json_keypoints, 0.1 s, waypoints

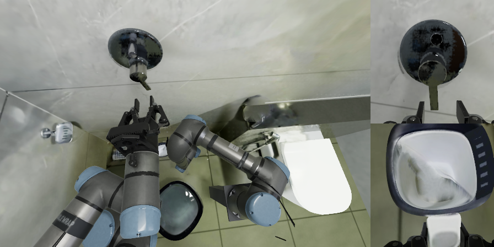R 394 41 108, 1 31 -95, 100 -1 0, 38. L 364 91 1075, 98 0 -21, 4 -98 17, 43. Camera 142 11 1489, 33 -8 -94, -10 -99 5
{"right": {"points": [393.4, 4.0, 221.7, 365.1, 41.2, 107.5, 423.0, 40.7, 107.7]}, "left": {"points": [247.2, 90.7, 1100.6, 365.8, 60.2, 1080.7, 363.2, 122.4, 1069.9]}}

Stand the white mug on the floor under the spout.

{"right": {"points": [393.5, 4.2, 221.8, 353.1, 41.2, 107.4, 435.0, 40.7, 107.7]}, "left": {"points": [256.8, 94.6, 1115.4, 375.7, 64.1, 1097.8, 372.6, 125.2, 1083.4]}}
